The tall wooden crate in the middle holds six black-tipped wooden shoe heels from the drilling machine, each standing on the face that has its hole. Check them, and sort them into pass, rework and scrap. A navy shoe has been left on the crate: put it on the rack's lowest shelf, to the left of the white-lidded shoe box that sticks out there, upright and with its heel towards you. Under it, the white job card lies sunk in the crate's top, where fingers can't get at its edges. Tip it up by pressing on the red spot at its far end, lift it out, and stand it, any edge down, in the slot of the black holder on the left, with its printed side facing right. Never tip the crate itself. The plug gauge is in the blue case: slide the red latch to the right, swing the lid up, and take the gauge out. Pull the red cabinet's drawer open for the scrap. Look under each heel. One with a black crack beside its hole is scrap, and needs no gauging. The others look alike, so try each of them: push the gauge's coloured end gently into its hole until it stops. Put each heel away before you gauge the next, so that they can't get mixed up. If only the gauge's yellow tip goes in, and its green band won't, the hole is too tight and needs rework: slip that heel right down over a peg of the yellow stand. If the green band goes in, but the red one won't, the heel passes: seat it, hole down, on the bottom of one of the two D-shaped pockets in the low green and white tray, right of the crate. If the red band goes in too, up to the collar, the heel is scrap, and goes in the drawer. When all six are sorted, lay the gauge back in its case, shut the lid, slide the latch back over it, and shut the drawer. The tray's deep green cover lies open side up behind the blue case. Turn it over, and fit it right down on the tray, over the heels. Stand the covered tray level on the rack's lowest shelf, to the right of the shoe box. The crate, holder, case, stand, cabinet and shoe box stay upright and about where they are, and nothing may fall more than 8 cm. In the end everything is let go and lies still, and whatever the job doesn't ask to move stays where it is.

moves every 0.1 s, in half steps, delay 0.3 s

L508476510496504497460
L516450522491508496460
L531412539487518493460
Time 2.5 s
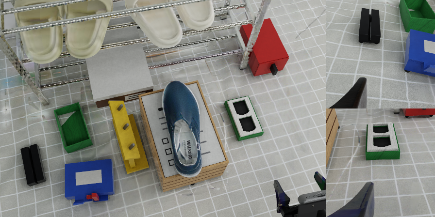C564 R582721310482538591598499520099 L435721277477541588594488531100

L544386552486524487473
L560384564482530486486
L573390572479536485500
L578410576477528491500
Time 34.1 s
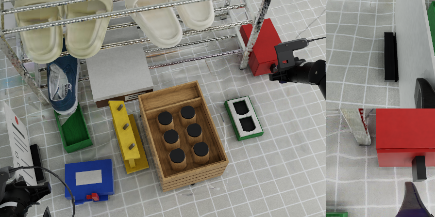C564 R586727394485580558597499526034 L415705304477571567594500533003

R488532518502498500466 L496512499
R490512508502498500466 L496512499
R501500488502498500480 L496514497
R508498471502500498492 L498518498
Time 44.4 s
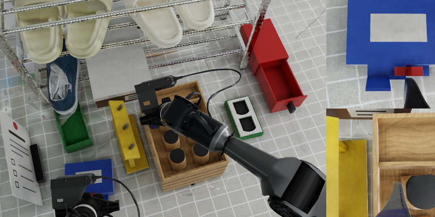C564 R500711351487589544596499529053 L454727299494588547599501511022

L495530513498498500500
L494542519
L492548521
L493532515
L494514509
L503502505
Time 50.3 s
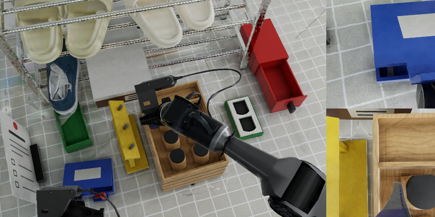C564 R500711351487589545596500529053 L444732301497577564600502503000

L495450552498498500500
L493460554
L492470558
L492476558496498501500
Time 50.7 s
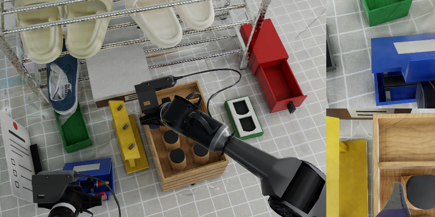C564 R500711351487589545596500529053 L444721309497576565600502503000

L492484560
L492488558
L493496554
L492500547498498502500
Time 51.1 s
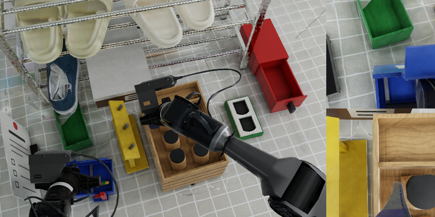C564 R500711351487589545596500529053 L443716317496576565600502504000

L494504540
L494504538
L494504538
L494504538
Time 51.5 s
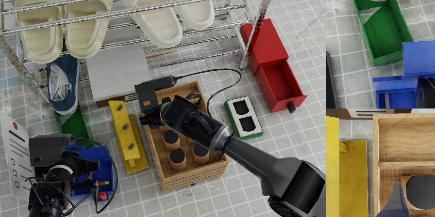C564 R500711351487589545596500529053 L442716326495577564600501506000

L496502528
L496498518
L503492486502502500527
L509488457500504500527
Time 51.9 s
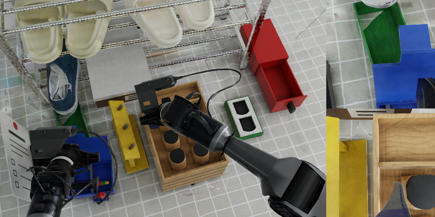C564 R500711351487589545596500529053 L441717330495578563600501506000

L512486431500508502518
L513488417497510504500
L513492421493510505500
L510502441491522506500
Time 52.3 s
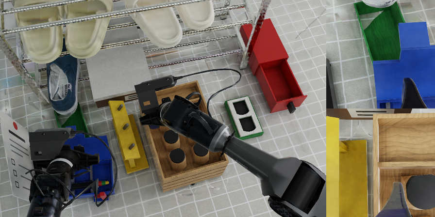C564 R500711351487589545596500529053 L442715325495576564600502505027

L509510459488534510500
L509516475485544511500
L510516482485548511500
L511516486485550511500
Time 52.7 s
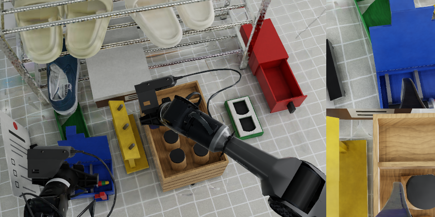C564 R500711351487589545596500529053 L442714315499578563600505495027

L510516492487550512500
L511516494487550512500
L509514494485550511500
L509514494485550511500
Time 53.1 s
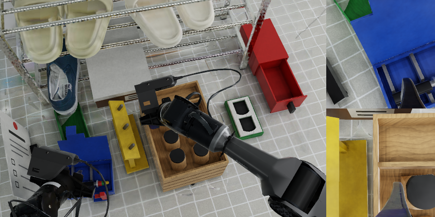C564 R500711351487589545596500529053 L443716312509582556595511469027

L510514492485550511500
L510516492485550511500
L510516492485550511500
L510516490486550509500
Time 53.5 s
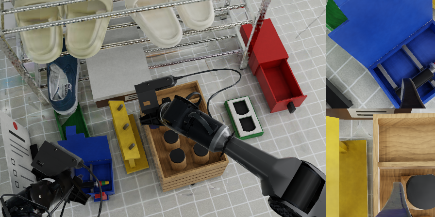C564 R500711351487589545596500529053 L443719311516587547582515445027

L508516489485552511500
L509516488485552511500
L509516488483552513500
L509518486483552513500
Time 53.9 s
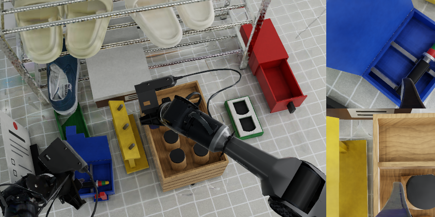C564 R500711351487589545596500529053 L444721310521590539567516427027

L507518485483552513500
L507518485483554513500
L507520487483554513500
L505528495486542509500
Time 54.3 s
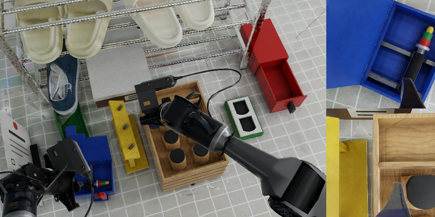C564 R500711351487589545596500529053 L444723309523593528545515412027

L506534501489528506500
L505536505491518502500
L505530507496512501500
L503524507498510502500
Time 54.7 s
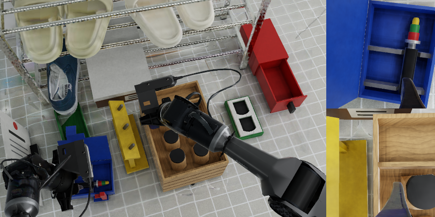C564 R500711351487589545596500529053 L444727308523596515521510403027

L503522507498510502500
L505524505496510501500
L505526503494508501500
L505524503494508501500
